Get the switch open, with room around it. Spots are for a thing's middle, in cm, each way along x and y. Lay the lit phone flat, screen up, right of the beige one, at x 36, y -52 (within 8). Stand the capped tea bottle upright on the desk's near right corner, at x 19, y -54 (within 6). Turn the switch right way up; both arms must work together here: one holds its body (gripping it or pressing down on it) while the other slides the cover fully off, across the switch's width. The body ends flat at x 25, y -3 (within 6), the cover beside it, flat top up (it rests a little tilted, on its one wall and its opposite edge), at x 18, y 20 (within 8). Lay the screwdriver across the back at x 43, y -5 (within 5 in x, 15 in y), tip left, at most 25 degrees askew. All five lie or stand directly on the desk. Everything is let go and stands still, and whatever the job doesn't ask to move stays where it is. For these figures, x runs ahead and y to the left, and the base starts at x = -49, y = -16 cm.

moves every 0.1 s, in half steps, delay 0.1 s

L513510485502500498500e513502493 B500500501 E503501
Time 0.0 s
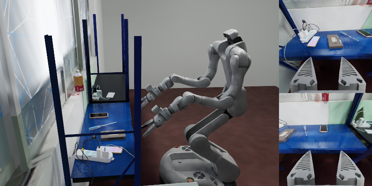C520 R493716752422562491490502600119e642660755 L503717638422562491491503600119e655661640 E500533

L553536446506498496500e548504478
L605560396510498495500e594502458
L650562358508500495500e631494441
L679542342504504494500e652476432
L691508349500510494500e658454431
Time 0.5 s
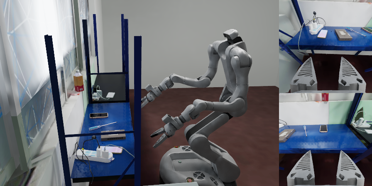C520 R493716752422562492490502600119e642660755 L525725614424564495490496599119e671659632 E500533

L681476372496516496500e648438436
L656456406494520496500e627430444
L619454443492520495500e594436457
L572468474494514496500e556456474
L531488494498506498500e523480490
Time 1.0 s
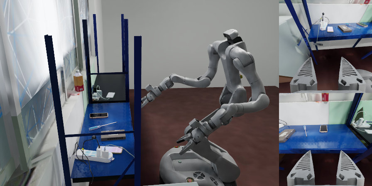C520 R493716752422562491490502600119e642660755 L562717587425566503503499600119e701647618 E500533

L508498501
hold
hold
hold
R494488500500500502500e498500504
R476448498499500508500e493500511
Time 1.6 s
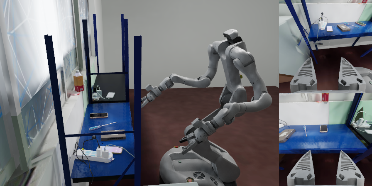C520 R493715752422562492491502600119e642660756 L565716587426567504505499600119e704644617 E500533

R456396492499500518500e484500525
R445348483498500526500e477500536
R448318474498498530500e472498544
R461304463498494530500e468496550
R480308452500490528500e466492553
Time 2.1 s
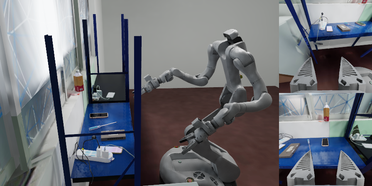C520 R483683747412547489489503599119e638660763 L565716587426567504505500600119e704644617 E500533

R501322444500490526500e468490554
R515346441500488522500e470488548
R525376446503488516500e472488542
R526410458503490512500e479490532
R516446473503494508500e488494521
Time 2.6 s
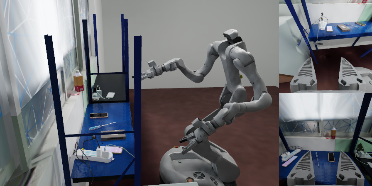C520 R487643731406529479479501598119e631658775 L565716587426567504505499600119e704644617 E500533

R507480489e493496509
R500494496
hold
R500500496
R500500496
R500500496
hold
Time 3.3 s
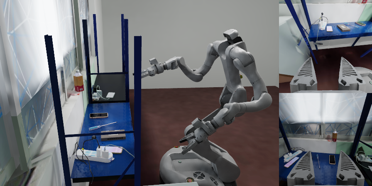C520 R488640730406527479478500598119e630658777 L565716587426567504505499600119e704644617 E500533

hold
B505499500
B510498500
B514497499
B518496499
B520495499
B521495499
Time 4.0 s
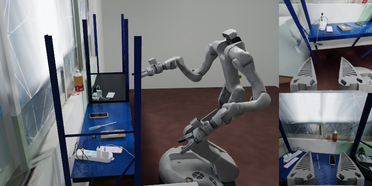C520 R485640730406527479478500597119e627657777 L562716587426567504505499600119e701644617 E500533

B522494499
B522494499
B522494500
B522494499
B521494499
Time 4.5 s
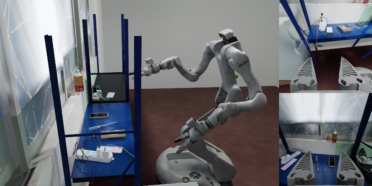C520 R478640731406527479478500598119e621657778 L555716588426567504505499600119e695644618 E500533

B521494499
B521494499
B522495499
B522495499
B522495499
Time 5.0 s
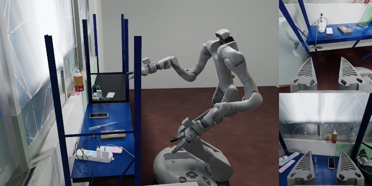C520 R472640732406527479478500598119e614657778 L549716588426567504505499600119e688644619 E500533

B522494499
B522494499
B522494499
B522494499
B521494498
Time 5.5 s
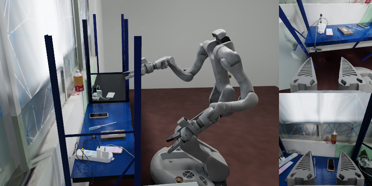C520 R465640733406527479478500598119e608657779 L542716589426567504505499600119e682644619 E500533

B521494499
B521494499
B521494499
B522494499
B522495499
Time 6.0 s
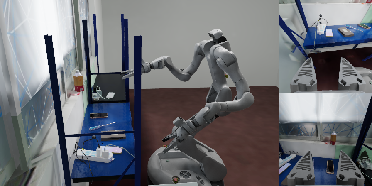C520 R459640734406527479478500598119e602657780 L535716590426567504505499600119e675644620 E500533

B522495499
B522495499
B522494499
B522494498
B522494498
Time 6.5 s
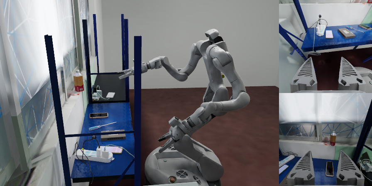C520 R453640735406527480479500598119e596657781 L529716591426567504506499600119e668644621 E500533

B522494499
B521494499
B521494499
B521494499
B522494499
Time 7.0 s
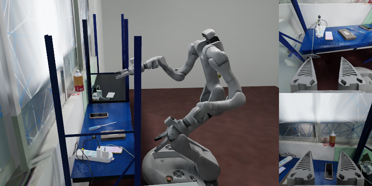C520 R447640736406527480479500598119e590657782 L522716592426567505506499600119e662644621 E500533

B522494499
B522494499
B522495499
B522495499
B522495499
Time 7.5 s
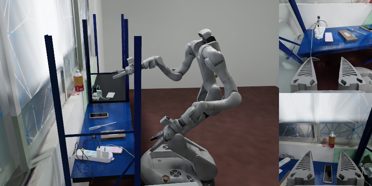C520 R440640737406527480479500598119e583657783 L515716593426567505506499600119e655644622 E500533

B522494499
B521494498
B521494499
B521494499
B522494499
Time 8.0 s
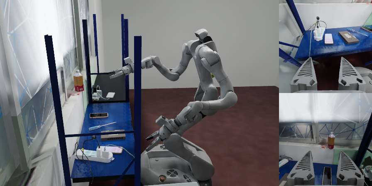C520 R434640739406527480479500598119e577657783 L509716594426567505506499600119e649644623 E500533

B522494499
B522494499
B522494499
B522494499
B522495499
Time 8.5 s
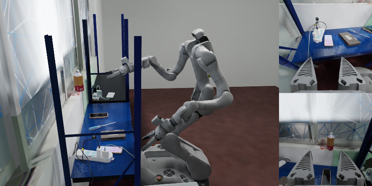C520 R428640740406527480479500598119e572657784 L503716595426567505506499600119e643644623 E500533

B521495499
B521495498
B521494498
B522494499
B522494499
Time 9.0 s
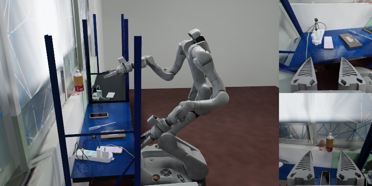C520 R422640741406527481480500598119e565657785 L496716596426567505507499600119e636644624 E500533

B522494499
B522494499
B522494499
B522494499
B522494499
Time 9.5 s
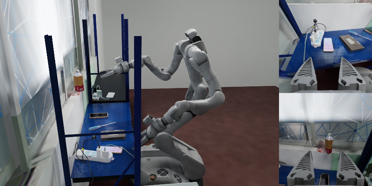C520 R415640742406527481480500598119e559657786 L489716598426567506507499600119e629644625 E500533

B521495499
B521495499
B521495499
B522494499
B522494499
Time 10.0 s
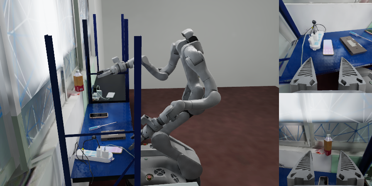C520 R409640743406527481480500598119e553657787 L483716598426567506507499600119e623644626 E500533

B522494499
B522494499
B522494498
B522494498
B522494499
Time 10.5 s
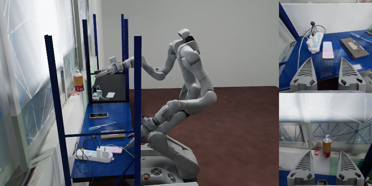C520 R403640745406527481480500598119e547657788 L476716600426567506507499600119e617644626 E500533

B522494499
B521494499
B521495499
B521495499
B522495499
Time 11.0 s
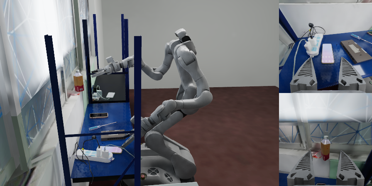C520 R397640746406527481481500598119e541657789 L470716601426567506508499600119e610644627 E500533

B522494499
B522494499
B517495499
B512496499
B507497499
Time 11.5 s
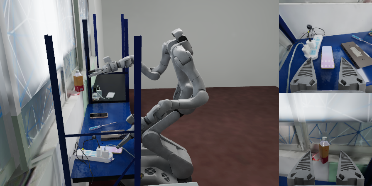C520 R391640747406527482481500598119e535657790 L463716602426567506508499600119e604644628 E500533

hold
hold
hold
hold
L498516504500500500479
L496530506500498500479
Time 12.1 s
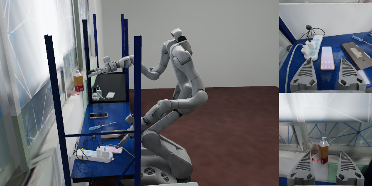C520 R390640747406527482481500598119e534657790 L462717602426566507508499600106e602645628 E500533

L492546506500498498493
L488554505
L486546501
L488538497
L492528498
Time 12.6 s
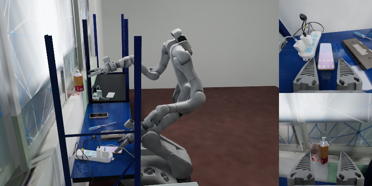C520 R390640747406527482481500598119e534657790 L460728604426567506508499600098e599647629 E500533

L496522498
L498512498498498500460
L498504498498498500460
L500504502500498500478
L500504500500500500481
